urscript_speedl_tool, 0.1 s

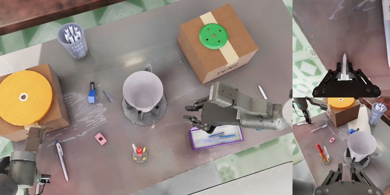R 106 775 186, -80 57 17, 21 0 98, 17. L -339 1031 29, -17 98 -8, 99 17 -2, 14. Camera 1045, 0 96 28, 100 0 0

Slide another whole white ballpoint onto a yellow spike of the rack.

speedl(in_tool([0.000, 0.000, 0.000, 0.00, 0.00, 0.00]), a=5) # right
rq_move(191) # right
speedl(in_tool([0.000, 0.000, 0.000, 0.00, 0.00, 0.00]), a=5) # left
rq_move(209) # left
